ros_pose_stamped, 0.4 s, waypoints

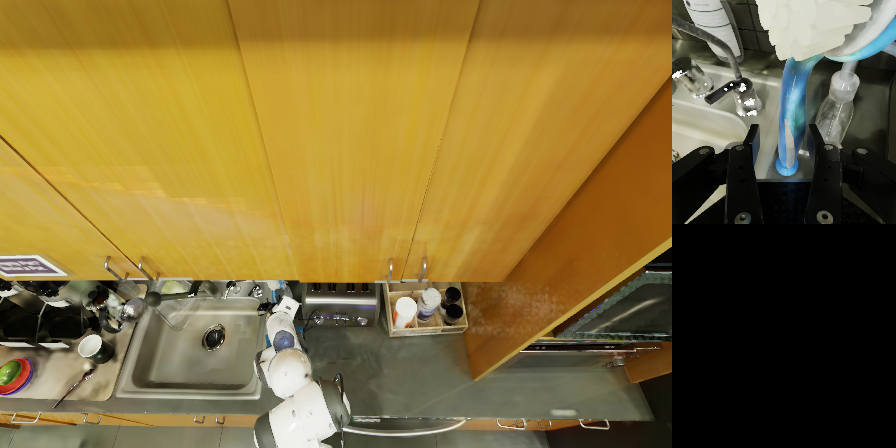R 712 283 242, 70 27 -66, 27 -96 -10, 44. Camera 148 3 1553, 58 2 -82, -2 -100 -3
pose: {position: {x: 0.7124, y: 0.2829, z: 0.2421}, orientation: {x: -0.904, y: -0.106, z: -0.402, w: 0.101}}
gripper: {position: 0.0442}

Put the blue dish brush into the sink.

pose: {position: {x: 0.7160, y: 0.2822, z: 0.2380}, orientation: {x: -0.907, y: -0.104, z: -0.394, w: 0.103}}
gripper: {position: 0.0439}
